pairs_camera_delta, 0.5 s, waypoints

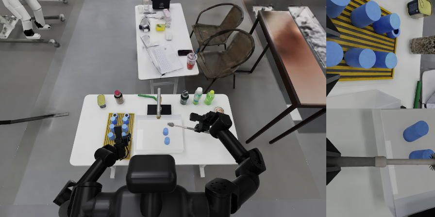R 233 145 1235, -34 43 84, 13 -86 50, 15. L -276 188 1259, -8 -28 96, 99 -11 6, 57. Camera 1252, 1 -49 -87

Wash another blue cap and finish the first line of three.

R: position x=+6 y=-16 z=+8 rotation rx=+0.5 ry=-0.2 rz=-0.4 grip=-15 | L: position x=+62 y=-15 z=-66 rotation rx=-2.3 ry=+3.0 rz=+15.6 grip=+1
